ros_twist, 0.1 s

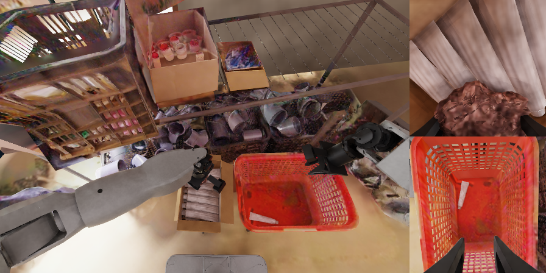R 420 -288 801, 0 35 -94, 100 -1 0, 29. L 441 84 660, 10 4 -99, -81 58 -6, 63. Base. Head 0 58. Camera 163 60 1422, 52 0 -85, 0 -100 0

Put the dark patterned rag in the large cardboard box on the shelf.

right_twist: {linear: {x: 0.000, y: 0.000, z: 0.000}, angular: {x: 0.00, y: 0.00, z: 0.00}}
right_gripper: {position: 0.029}
left_twist: {linear: {x: -0.045, y: -0.006, z: 0.108}, angular: {x: 0.04, y: 0.06, z: -0.01}}
left_gripper: {position: 0.035}
cmd_vel: {linear: {x: 0.000, y: 0.000}, angular: {z: 0.00}}
head: {pan: 0.00, tilt: 0.00}
